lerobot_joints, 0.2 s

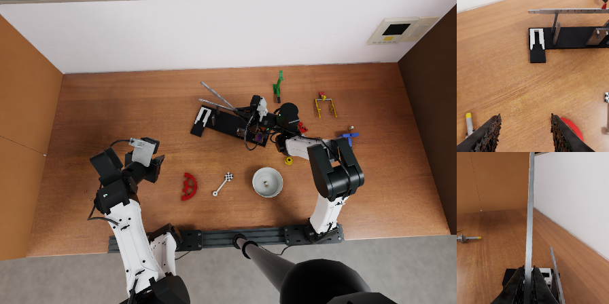R joints 15 116 54 59 -52 -3, 429 4 192, 39 92 -4, 92 -39 0, 5. L joints 26 58 49 -46 35 40, 269 273 221, 67 -31 -67, -42 -91 0, 39. Camera 29 56 949, 31 -2 -95, -5 -100 0
{"right_j1.pos": 14.6, "right_j2.pos": 115.6, "right_j3.pos": 53.6, "right_j4.pos": 59.1, "right_j5.pos": -52.1, "right_j6.pos": -2.6, "right_grip.pos": 6, "left_j1.pos": 26.2, "left_j2.pos": 58.0, "left_j3.pos": 48.8, "left_j4.pos": -46.1, "left_j5.pos": 34.9, "left_j6.pos": 39.7, "left_grip.pos": 45}

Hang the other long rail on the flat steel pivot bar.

{"right_j1.pos": 14.3, "right_j2.pos": 116.5, "right_j3.pos": 52.9, "right_j4.pos": 59.2, "right_j5.pos": -52.9, "right_j6.pos": -3.0, "right_grip.pos": 0, "left_j1.pos": 26.2, "left_j2.pos": 58.0, "left_j3.pos": 48.8, "left_j4.pos": -46.1, "left_j5.pos": 34.9, "left_j6.pos": 39.7, "left_grip.pos": 46}
